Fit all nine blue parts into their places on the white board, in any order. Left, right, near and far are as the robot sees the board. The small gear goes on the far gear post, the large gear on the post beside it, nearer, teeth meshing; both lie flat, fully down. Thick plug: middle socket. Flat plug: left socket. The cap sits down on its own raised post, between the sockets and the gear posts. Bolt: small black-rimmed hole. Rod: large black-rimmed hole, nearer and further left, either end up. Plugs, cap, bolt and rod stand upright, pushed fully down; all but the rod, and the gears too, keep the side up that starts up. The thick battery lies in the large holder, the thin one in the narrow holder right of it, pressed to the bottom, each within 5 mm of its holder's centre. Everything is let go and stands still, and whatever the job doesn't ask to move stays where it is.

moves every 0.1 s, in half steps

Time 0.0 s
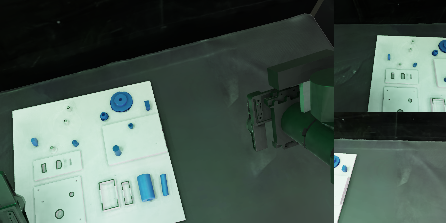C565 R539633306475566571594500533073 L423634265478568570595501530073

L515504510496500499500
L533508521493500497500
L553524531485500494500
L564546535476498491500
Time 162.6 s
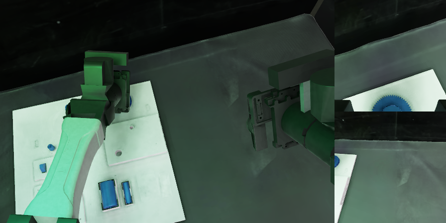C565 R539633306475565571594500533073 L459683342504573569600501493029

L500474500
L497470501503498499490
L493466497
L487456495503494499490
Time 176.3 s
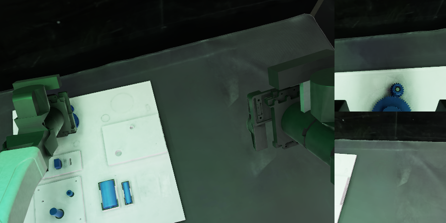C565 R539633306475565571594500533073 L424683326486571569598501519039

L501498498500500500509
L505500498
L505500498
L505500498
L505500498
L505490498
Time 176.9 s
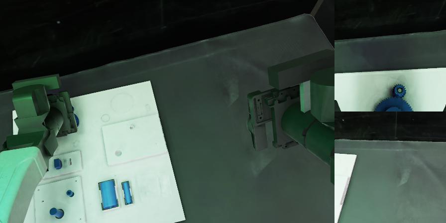C565 R539633306475565571594500533073 L424683326485570569598502520042

L503480497
L508462486496500499531
L508440478498500499531
L512412456494502498519
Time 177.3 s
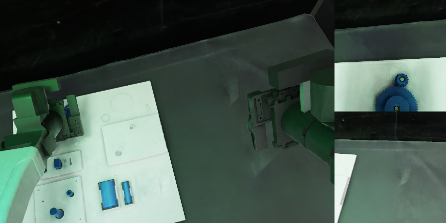C565 R539633306475565571594500533073 L424685320485577563598503521075

L515386444493502495500
L518354436493504495500
L520340437495504496500
L519336443497504497500
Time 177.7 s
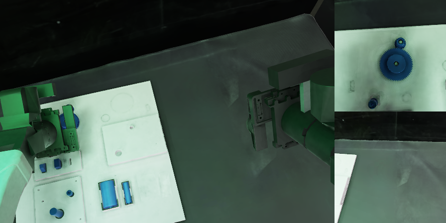C565 R539633306475565571594500533073 L427673304488588546598503520074

L519338445498504495500
L521344439498504495500
L521350438500506496500
L521360438503504497500
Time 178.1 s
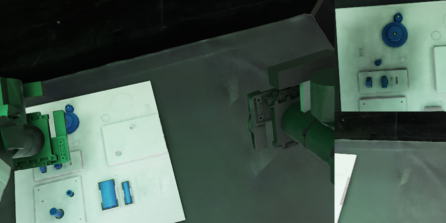C565 R539633306475565571594500533073 L430657290491594533598503518074

L521368438505504498500
L518396458511504498500
L514420480517504500500
L512440490517504500500
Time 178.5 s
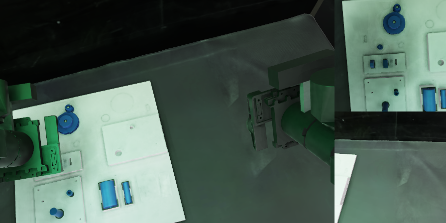C565 R539633306475565571594500533073 L431647283492595531598503518074

L514450486513502499500
L513454482511502498500
L515456478511502498500
L514460480510502497500
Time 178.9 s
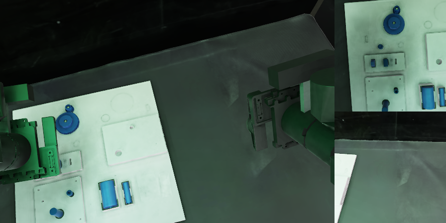C565 R539633306475565571594500533073 L432645282492594533598502518074

L514464486509502499500
L512468490509504499500
L512468490509502499500
L512468490509502499500
L512468492509502499500
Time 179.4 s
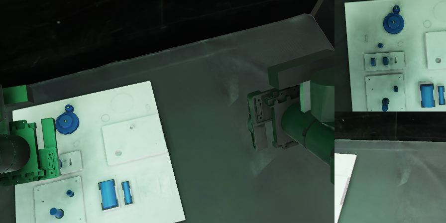C565 R539633306475565571594500533073 L432643281492594534598502518074

L511470493507502498500
L508482497
L504494501
L500498504
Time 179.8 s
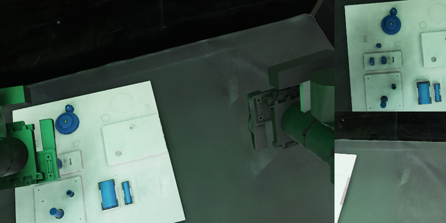C565 R539633306475565571594500533073 L433641280493593536599501517074

L500498504
L500498504
L499498504
L499498504
L499498504
L499498504
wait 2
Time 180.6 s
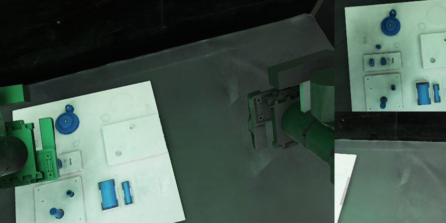C565 R539633306475565571594500533073 L433640280493593537599501517074

hold
hold
hold
hold
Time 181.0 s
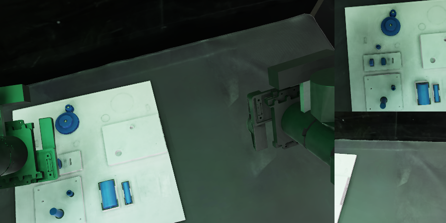C565 R539633306475565571594500533073 L433640280493593537599501517074

hold
hold
hold
hold
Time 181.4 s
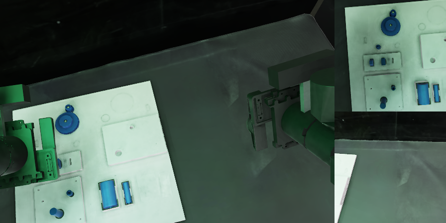C565 R539633306475565571594500533073 L433640280493593537599501517074

hold
hold
hold
hold
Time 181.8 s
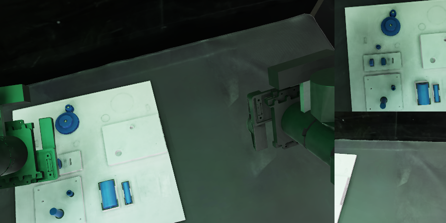C565 R539633306475565571594500533073 L433640280493593537599501517074

done
